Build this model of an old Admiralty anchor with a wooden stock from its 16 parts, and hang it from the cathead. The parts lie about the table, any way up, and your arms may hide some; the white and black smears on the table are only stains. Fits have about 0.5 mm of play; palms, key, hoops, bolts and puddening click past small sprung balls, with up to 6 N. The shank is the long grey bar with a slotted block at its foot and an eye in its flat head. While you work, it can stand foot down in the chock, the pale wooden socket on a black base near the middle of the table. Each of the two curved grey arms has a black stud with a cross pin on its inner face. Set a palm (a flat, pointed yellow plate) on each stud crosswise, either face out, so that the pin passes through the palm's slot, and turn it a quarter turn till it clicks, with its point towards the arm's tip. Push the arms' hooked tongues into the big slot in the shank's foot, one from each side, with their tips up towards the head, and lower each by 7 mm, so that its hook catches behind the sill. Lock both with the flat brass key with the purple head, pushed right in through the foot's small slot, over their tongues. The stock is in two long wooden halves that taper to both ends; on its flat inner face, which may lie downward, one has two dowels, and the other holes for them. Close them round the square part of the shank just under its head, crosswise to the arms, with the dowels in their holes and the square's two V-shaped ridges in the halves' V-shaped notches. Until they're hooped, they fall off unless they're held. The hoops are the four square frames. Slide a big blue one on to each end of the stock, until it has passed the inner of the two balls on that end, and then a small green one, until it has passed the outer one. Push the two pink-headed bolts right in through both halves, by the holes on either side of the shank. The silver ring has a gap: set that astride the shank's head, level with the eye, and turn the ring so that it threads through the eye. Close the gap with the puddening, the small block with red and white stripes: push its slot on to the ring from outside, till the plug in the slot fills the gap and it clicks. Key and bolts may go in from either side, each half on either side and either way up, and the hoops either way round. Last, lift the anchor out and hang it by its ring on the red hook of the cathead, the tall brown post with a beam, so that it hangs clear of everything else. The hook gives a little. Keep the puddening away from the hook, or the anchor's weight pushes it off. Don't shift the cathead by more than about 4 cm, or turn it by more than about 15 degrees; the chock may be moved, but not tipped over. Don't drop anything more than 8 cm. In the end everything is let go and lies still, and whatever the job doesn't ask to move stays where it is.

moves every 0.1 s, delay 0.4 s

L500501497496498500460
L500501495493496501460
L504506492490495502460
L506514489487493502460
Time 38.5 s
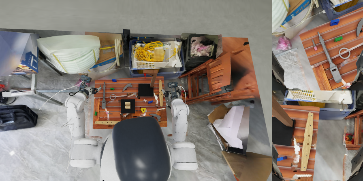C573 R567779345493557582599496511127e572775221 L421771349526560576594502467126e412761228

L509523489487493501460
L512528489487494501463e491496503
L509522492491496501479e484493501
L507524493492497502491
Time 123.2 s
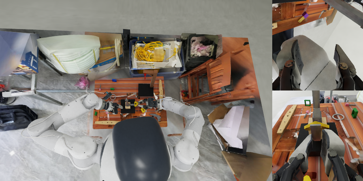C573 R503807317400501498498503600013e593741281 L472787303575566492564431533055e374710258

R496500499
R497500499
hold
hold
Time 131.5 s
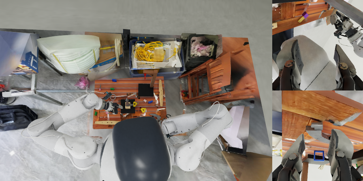C573 R552823284491597524409501459040e613705278 L472787303575566492564431533055e374710258

R500508501
R499507502
R500505502e492499507
R500506502e491498508
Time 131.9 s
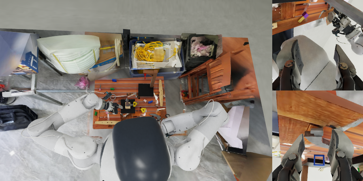C573 R552827285491597524409501460040e609708282 L472787303575566492564431533055e374710258

R501507502
R501506502
R500503500
hold
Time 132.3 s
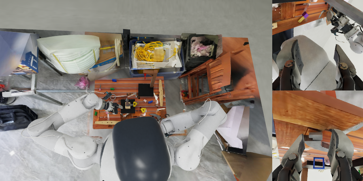C573 R551830286491597523408501460040e607709283 L472787303575566492564431533055e374710258

hold
hold
R500501501500500500468
R501501501500500500468
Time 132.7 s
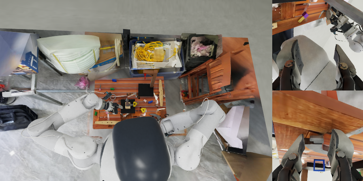C573 R551831286491597523409501460040e606710285 L472787303575566492564431533055e374710258

R500500500500500500480
R500500500500500500486
R500500500499500500486
R500500500499500500486
hold
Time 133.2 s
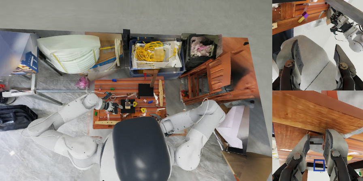C573 R551832286491597524409501460023e606710285 L472787303575566492564431533055e374710258

hold
hold
hold
L500500500504502498472
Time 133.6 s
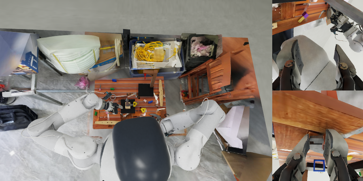C573 R551831286491597523409501460023e606709285 L472787303575566492564431533055e374710258

L500500500508503497472
L499500498512505496482
L500500498515507495500
L500500497515507495500
Re493496505 L500500497515506495500
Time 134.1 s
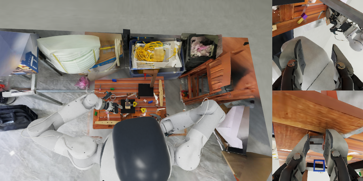C573 R551831286491597523409501460023e606709285 L472786303576565494563428529039e374709258

Re492495506 L500499496515507494500
L499499496514507494500
L499500497514506495500
L498500498515506495500
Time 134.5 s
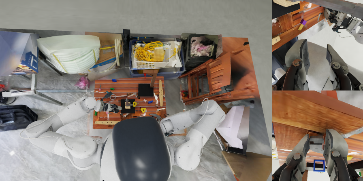C573 R551831286491597523409501460023e606709285 L472786303580560499560420508028e373709255

L499499497515507495500
Re494496505 L498500497515506495500
Re493496506 L499499497515506494500
L499499496515506495500
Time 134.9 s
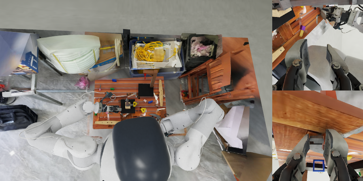C573 R551831286491597523409501459023e603708287 L472784302586551504551416480028e372708253

L499499497515506495500
L500498497515507494500
R501489499 L500498498515507494500
R500477499499499501490e499474501 L500498498515506494500
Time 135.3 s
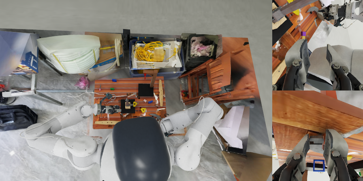C573 R551831286491597523409501460023e602707288 L472783301591542506540420456028e372709252

R494477499493496506490e496463501 L500498498515506495500e502510496
R492481501489493509490 L501498497515507495500
R489480505488493508490 L501497498515506494500
R485477505488493508490 L500497498515506494500
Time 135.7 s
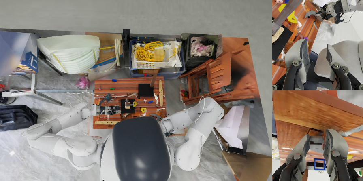C573 R552829286491597522409501460023e602704288 L472781300595532505527430434028e372711251

R478473505489493509490 L500497498514506494500
R476472506489493509490 L501498498514506494500
R482480506494495506490 L501499499509504496500
R481481506495496505490 L501499500508503497500
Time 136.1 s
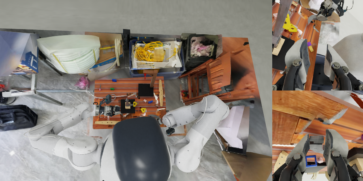C573 R547821284478597503413482454023e601691287 L473780298597524501514446417028e373714251

R475476500491495507490 L500498499511504496500
R476477504493495507490 L500499499510504496500
R477477504493495506490 L501499500509504497500
R474475502491495507490 L501498499510504496500e503502508
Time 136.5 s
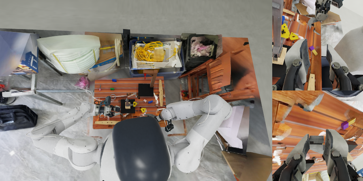C573 R540813285469594489419468450023e600684286 L473779297598517497505459409028e374717251

R474476504492495507490 L501498499510504496500e503500509
R474477503492495507490 L501500499510504497500
R472477501491494507490 L501499499512505496500
R474479501492495506490 L501499499510504496500
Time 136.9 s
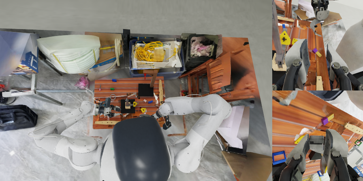C573 R530802284461588472427452451023e597682286 L473778296599512492495475403028e375720252

R473479501492495507490 L501498501511504496500
R472477500490494508490 L501498500513505495500
R477482501492495506490 L501498501510504496500
R479485502492495506490 L501499501509504497500
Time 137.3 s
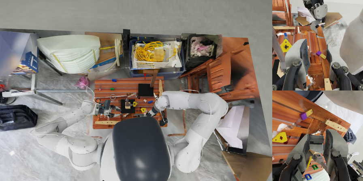C573 R520792285455579458436439454023e594682289 L474777295599508487488491401028e376721254

R481486500491495507490 L501499501510504497500
R482488501493496506490 L502499501509504497500
R488492500495498504490 L501499501506503497500
R489494499495497504490 L501499500506502497500
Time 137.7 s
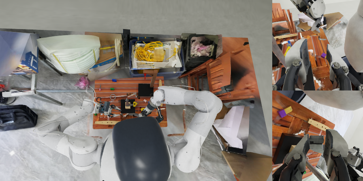C573 R511784285452568444445427459023e589685292 L474777294598504481481507402028e378723256

R490494499494496504490 L501501500507503498500
R490495500495497504490 L501500500506503498500
R491496500496498504490e497514503 L501499501505502498500
R492496499496498504490 L500500500505502498500
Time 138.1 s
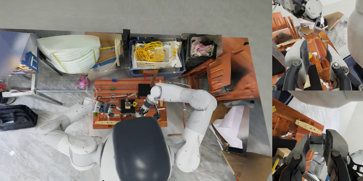C573 R505780285450558436453420464023e586689295 L475776294597502476477520405028e380725258

R493496499496498503490 L500500500504502499500
R494497500495497504490 L501500500506502498500
R493497499493496505490 L501500500508503497500
R494499500495498504490 L501500500505503498500
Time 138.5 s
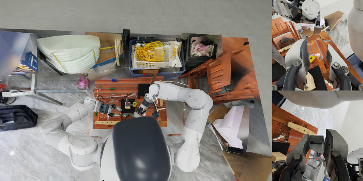C573 R502778285450551430458415468023e583694296 L475776294596501473474528408028e381726259

R496500500
hold
hold
hold
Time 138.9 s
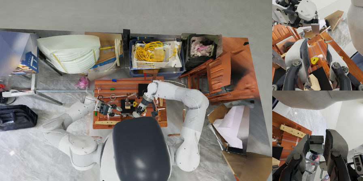C573 R500777285451543424464411473023e581698298 L475776293595501470471537412028e381727260

hold
hold
hold
hold
L505500499
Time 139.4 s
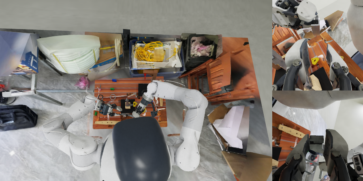C573 R499777285450542424465410473023e581700298 L475776293595501469471538412028e382727261

L510500499500500501500
L511499498
L508498498
L507499498
L507499498
L508499497
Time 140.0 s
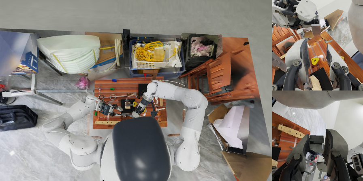C573 R499777285450542424465410474023e581700298 L477776293595502469471538412028e382727261

L508500497
L505500498
L502499499
hold
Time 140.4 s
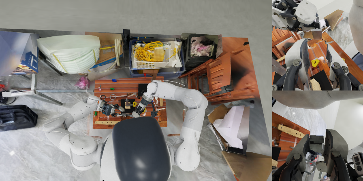C573 R499777285450542424465410474023e581700298 L480776293595502469470538412028e383728261

hold
hold
hold
hold
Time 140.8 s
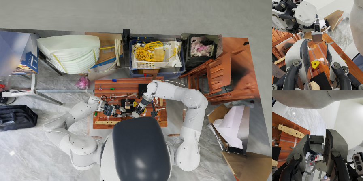C573 R499777285450542424465410474023e581700298 L481776292595502469470538412028e383728261

hold
L503500499500499501500
L506499498
L504498497
L501499499
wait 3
L500500500500500500472
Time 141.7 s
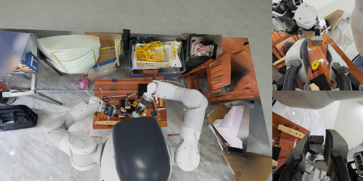C573 R499777285450542424465410474023e581700298 L483776291595502469471537412028e383728261

L500500500500500500472
L500500500500500500485
L500500500500499500488
L500500500500499500488
L500500500500500500488
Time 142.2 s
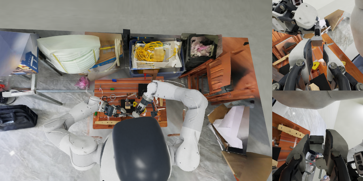C573 R499777285450542424465410474023e581700298 L483776291595502469471537412015e383728261

hold
hold
hold
hold
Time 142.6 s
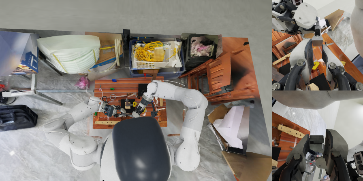C573 R499777285450542424465410473023e581700298 L483776291595502470471537412013e382728260

R500500500500500500515
R500500500500500500515
R500500500500500500512
hold
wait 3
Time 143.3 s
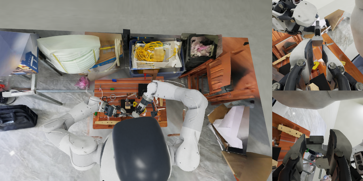C573 R499777285450542424465410473036e581700298 L483776291595502470471537412013e382728261

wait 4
R506495510500500499527
R512490520500500499527
R514492526507503495516
R514495525513504490500
R515501522514504488500
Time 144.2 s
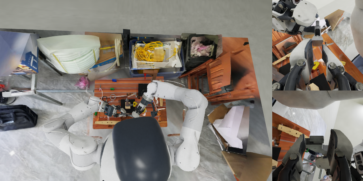C573 R499777285450542424465410473037e581700298 L483776291595502470471537412013e382728261

R514506520514504488500
R515514517514504488500
R514518516514503488500
R513523513513503488500
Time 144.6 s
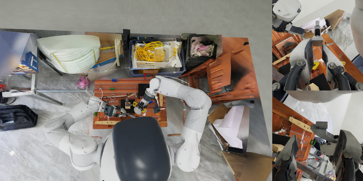C573 R505774294453554430456417466063e583693296 L483776291595502470471537412013e382728261

R512526512514504488500
R512530510514504487500
R512532509513503487500
R510534507512503488500
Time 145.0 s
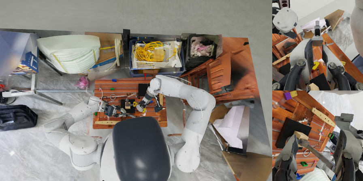C573 R510781301460574446440434454063e582684295 L483776291595502470471537412013e382728261

R509535506513503488500
R506522501507501493500
R506523499507501493500e493508504
R507529504510503491500e490511505
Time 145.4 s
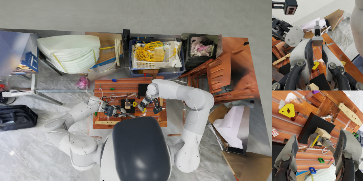C573 R514793306472589465427456447063e578681295 L483776291595502470471537412013e382728261

R502522497506502493500
R502518498506501494500
R503519501507502494500
R503518498506501494500
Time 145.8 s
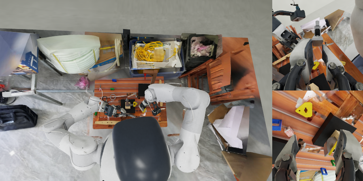C573 R517804309483596479420474445063e573683296 L483776291595502470471537412013e382728261

R502514499504501495500
R502510499503501496500
R502509501503501497500
R502508500503501497500
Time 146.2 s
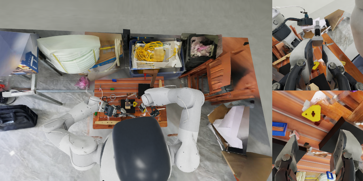C573 R518812309491599490417487446063e569686298 L483776291595502470471537412013e382728261

R502508500503501497500
R501508500503500497500
R501508499503500497500
R501506500502501498500
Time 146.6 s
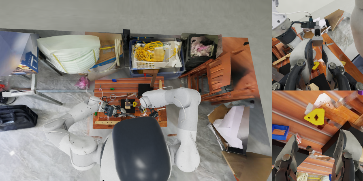C573 R518816309496600494416494447063e565689299 L483776291595502470471537412013e382728261

R501503500
R501501501
hold
hold
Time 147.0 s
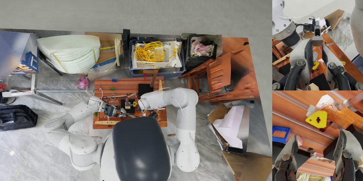C573 R518819309499600498415499447063e563690300 L483776291595502470471537412013e382728261

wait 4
R501510501
R501517501501499500500
R501518500
R500513499
R500510500
R500509500
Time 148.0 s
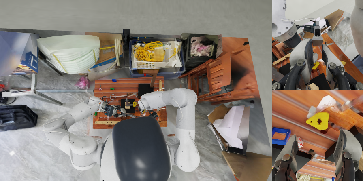C573 R518820309500600499415500448063e562692300 L483776291595502470471537412013e382728261

R500508500
R500508500
R500507500
R500507500
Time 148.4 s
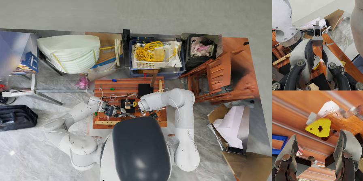C573 R519827309500600500415500447063e561697301 L483776291595502470471537412013e382728261

R500506500
R500504500
hold
hold
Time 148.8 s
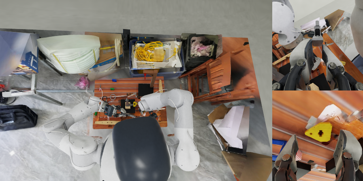C573 R519829309500600500415500447063e561699301 L483776291595502470471537412013e382728261

hold
hold
R499501500
R499502499
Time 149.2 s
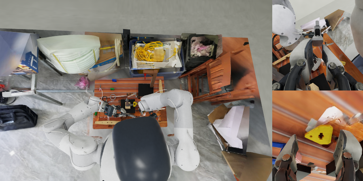C573 R519831309500600500415500447063e560701301 L483776291595502470471537412013e382728261

R499503499
R500503500
R500503500
R500503500
R500500500
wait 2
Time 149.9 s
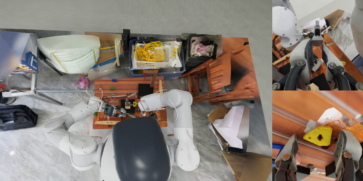C573 R519832309500600500415500447063e560702301 L483776291595502470471537412013e382728261

hold
R500500500500500500467
R500500500500500500467
R501501499500500500477
R501501498500500500487
R501501498500500500487
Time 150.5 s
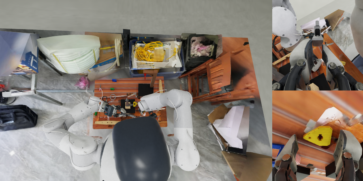C573 R519832310500600500415500447063e560702301 L483776291595502470471537412013e382728261

R501501498499500500487
R501501498
R501501498
R501501498
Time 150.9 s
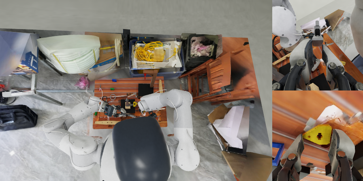C573 R518832310500600500415500447043e560702301 L483776291595502470471537412013e382728261

R501501498
R501501498
R501501498
R501501498
R501501498
R503488499 L494501503499496500490
R504475500500501501490 L488502506498491500490
R510467505501504504490 L479506509498489501490
R515467508501506506490 L474507510498490500490
R519468509501507506490 L472508513498490500490
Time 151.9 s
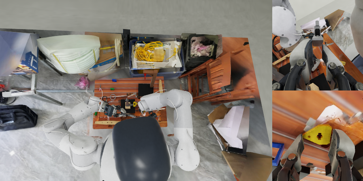C573 R519831310500600500415500447043e561700301 L483776292596502471472537411013e382728260

R512480506501504504490 L481507509498493501490
R512479505501504504490 L481507509499494501490
R514472506501506506490 L475507512499493500490
R517467510501508507490 L469509515498492500490
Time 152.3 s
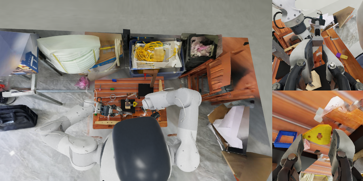C573 R522821311495600500413496451043e568692300 L476777295598501483483535408013e379726256

R510478506501505504490 L480507510498494500490
R509478506501505504490 L481506510499494501490
R510471506500507506490 L476506512499494500490
R512465510500509507490 L469509515499492500490
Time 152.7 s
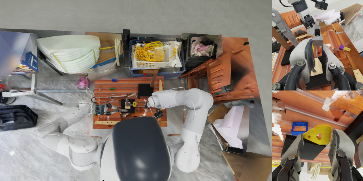C573 R528812313488599502410490457043e579684296 L467780300600501492492533406013e378724254

R507477507501506505490e523491484 L480507510499495501490
R504476507501506505490e522493484 L481506510498495501490
R503469506499508507490 L475505514498493500490
R503462511500510508490 L470507516499492500490
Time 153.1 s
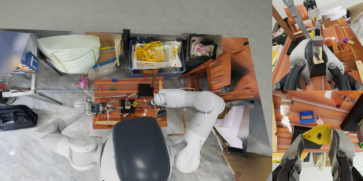C573 R533800317480598505407482467043e590677289 L457782305600501502502531405013e377724253

R501475507501506505490 L481505509499495500490
R498475507500506505490 L481504511499494500490
R496469507499509506490 L475503516498491500490
R496463511500511507490 L470505518498490501490e501505494
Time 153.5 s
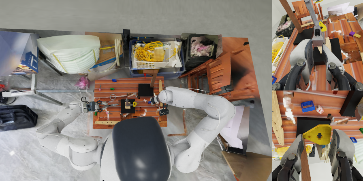C573 R536789319472596507406474477043e599674282 L447785310599501511510529405013e377724252

R492464510499511507490 L474501517498489501490e498502490
R488464510498511507490 L478496517497487500490
R488467509499510507490 L482495514497489500490
R485468510499511506490e507501494 L493492508498491500490
